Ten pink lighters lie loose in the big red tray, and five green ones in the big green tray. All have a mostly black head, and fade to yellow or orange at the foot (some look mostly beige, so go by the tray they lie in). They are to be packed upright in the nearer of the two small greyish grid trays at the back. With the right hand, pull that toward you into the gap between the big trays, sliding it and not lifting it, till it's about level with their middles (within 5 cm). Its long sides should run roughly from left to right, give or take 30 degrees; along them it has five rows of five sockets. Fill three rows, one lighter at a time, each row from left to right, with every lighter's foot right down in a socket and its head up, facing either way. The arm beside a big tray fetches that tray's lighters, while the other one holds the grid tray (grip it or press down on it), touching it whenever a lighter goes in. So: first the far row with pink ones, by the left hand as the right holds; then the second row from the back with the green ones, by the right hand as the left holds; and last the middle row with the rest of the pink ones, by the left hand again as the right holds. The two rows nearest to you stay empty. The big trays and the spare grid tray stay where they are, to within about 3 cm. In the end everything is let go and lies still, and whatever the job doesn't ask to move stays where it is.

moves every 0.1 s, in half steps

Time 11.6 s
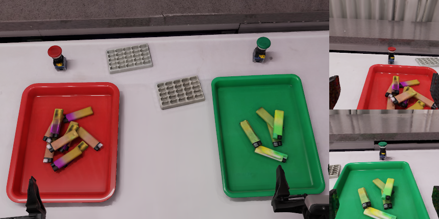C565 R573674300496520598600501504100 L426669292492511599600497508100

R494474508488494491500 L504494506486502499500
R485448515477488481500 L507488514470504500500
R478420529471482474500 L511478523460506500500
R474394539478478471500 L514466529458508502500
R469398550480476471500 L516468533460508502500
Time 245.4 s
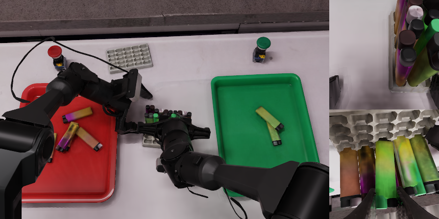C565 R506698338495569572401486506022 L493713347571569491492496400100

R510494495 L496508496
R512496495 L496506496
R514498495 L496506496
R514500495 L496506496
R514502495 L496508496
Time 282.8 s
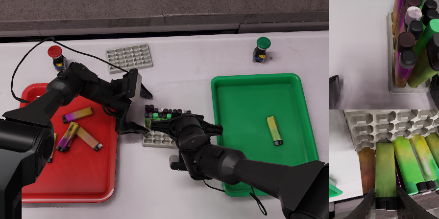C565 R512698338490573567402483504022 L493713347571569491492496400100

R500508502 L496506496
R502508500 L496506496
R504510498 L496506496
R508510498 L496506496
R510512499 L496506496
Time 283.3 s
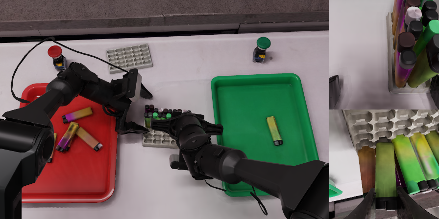C565 R512698338489573568402482504022 L493713347571569491492496400100

R512512499 L496506496
R512510499 L496506496
R514512497 L496506496
R512512495 L496506496
R514514495 L496506496
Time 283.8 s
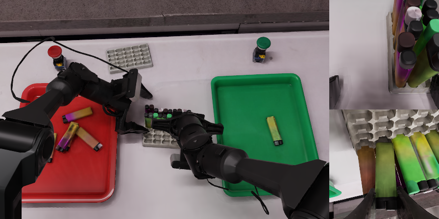C565 R512698339488573568402481503022 L493713347571569491492496400100

R512516495 L496506496
R510518495 L496506496
R506520494 L496506496
R502522494498502494490 L496506496
R500520496498502494490 L496506496
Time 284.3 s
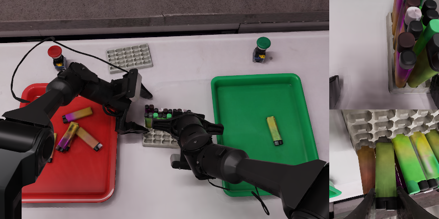C565 R513698339488572568402481503022 L493713347571569491492496400100

R498518498498502494490 L496506496
R500518498498502494490 L496506496
R500518498 L496506496
R502518498 L496506496
R502518498 L496506496
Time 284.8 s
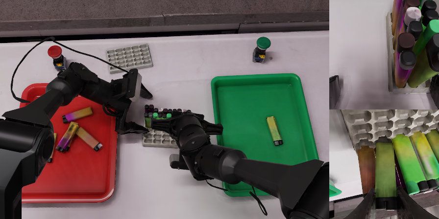C565 R512698339489572569402482504022 L493713347571569491492496400100

R502518498 L496506496
R502518498 L496506496
R502516498 L496506496
R500516496 L496506496
R500516496 L496506496
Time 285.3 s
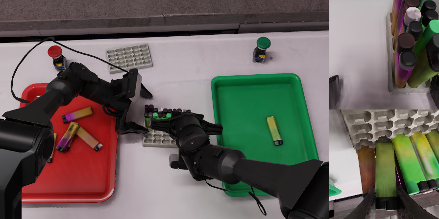C565 R512698339490572569402482504022 L493713347571569491492496400100

R502518496 L496506496
R502516496 L496506496
R502516496 L496506496
R500516496 L496506496
R502510498 L496506496
R504502498 L496506496
R508502498 L496506496
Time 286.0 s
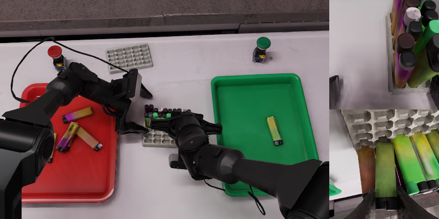C565 R512698339490572569402483504022 L493713347571569492492496400100

R510500497 L496506496
R512500497 L496506496
R514502497 L496506496
R514504497 L496506496
R514506497 L496506496
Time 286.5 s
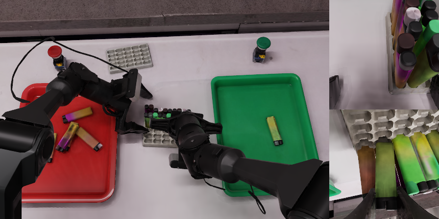C565 R512698339490572568402483503022 L493713347571569492492496400100

R512510497 L496506496
R510514497 L496506496
R506516496 L496506496
R502520496 L496506496
R500518496 L496506496
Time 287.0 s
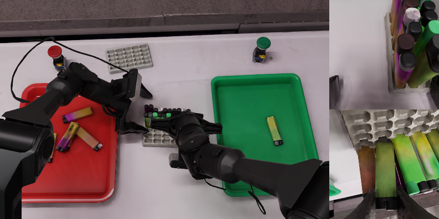C565 R512698339490572569402482504022 L493713347571569492492496400100

R498516496 L496506496
R500516496 L496506496
R500516496 L496506496
R500516496 L496506496
R500516496 L496506496
R502516496 L496506496
R502516496 L496506496
R500516496 L496506496
R500516494 L496506496
R500516496 L496506496
R500516496 L496506496
R502516496 L498506496
R502516496 L496506496
R500516494 L496506496
R498508500 L496506496
R498500506 L496506496
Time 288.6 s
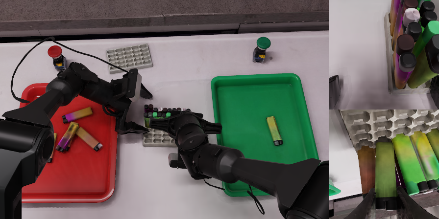C565 R512698340490572569401483504022 L493713347571569492492496400100

R498494504 L496506496
R498488502 L496506496
R498482502 L496506496
R498476502 L496506496
R498478502 L496506496
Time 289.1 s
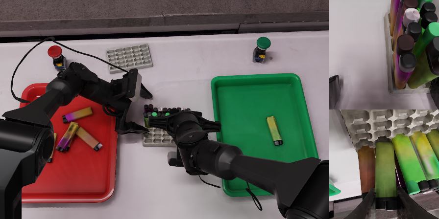C565 R512698340492574567401485504022 L493713347571569492492496400100

R500480502 L496506496
R500482502 L496506496
R500482502 L496506496
R500482502 L498506496
R500482502 L498506496
R500484502 L496506496
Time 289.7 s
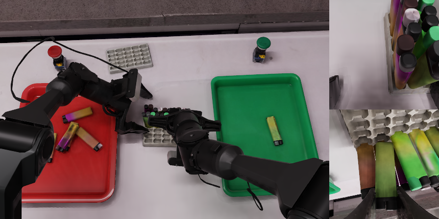C565 R512696340491574567401484504022 L493713347571569492492496400100

R500488500 L496506496
R500494500 L498506496
L496506496
L496506496
L496506496
L496506496
R502506496500498500490 L496506496
R504510494500496500490 L496506496
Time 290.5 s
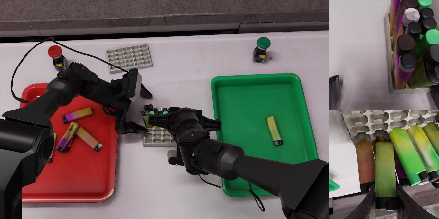C565 R511695340490573568401483504022 L493713347571569492492496400100

R506516492500494500490 L496506496
R504516492500494500490 L498506496
R504514494 L496506496
R504510494 L496506496
R504508494 L496506496
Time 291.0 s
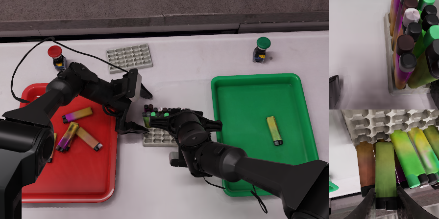C565 R512696339489572568401483502022 L493713347571569492492496400100

R504508494 L496506496
R502508496 L496506496
R502506498 L496506496
L496506496
L496506496
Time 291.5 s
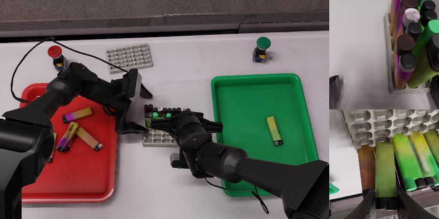C565 R512697339488573568401483501022 L493713347571569492492496400100

L496506496
L498506496
L496506496
L496506496
L496506496
R502504502 L496506496
R502508502 L496506496
R502510502 L498506496
R502514500 L496506496
R502516500 L496506496
R502516500 L496506496
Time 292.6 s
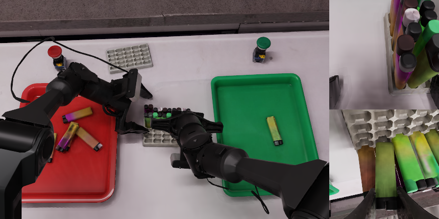C565 R512698339488572568402482501022 L493713347571569492492496400100

R502514500 L496506496
R502510500 L496506496
R502510500 L498506496
R502508500 L496506496
R502508500 L496506496
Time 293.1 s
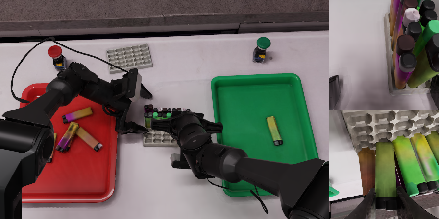C565 R512698339488572568402482501022 L493713347571569492492496400100

R502506500 L496506496
L496506496
L496506496
L496506496
L496506496
L496506496
L496506496
L498506496
R502502500 L498506496
R504502500 L496506496
R506504500 L496506496
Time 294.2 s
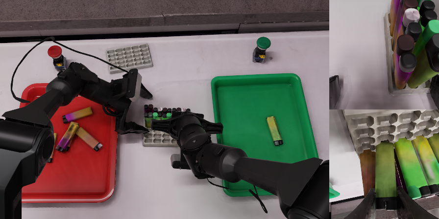C565 R512699339488573568401483501022 L493713347571569492492496400100

R506506500 L498506496
R504508500 L496506496
R504510500 L496506496
R504508500 L496506496
R502508500 L496506496
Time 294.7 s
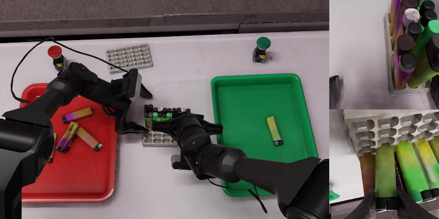C565 R512700339488572568402482501022 L493713347571569492492496400100

R500504502 L496506496
R498502502 L496506496
L496506496
L496506496
L496506496
L496506496
L496506496
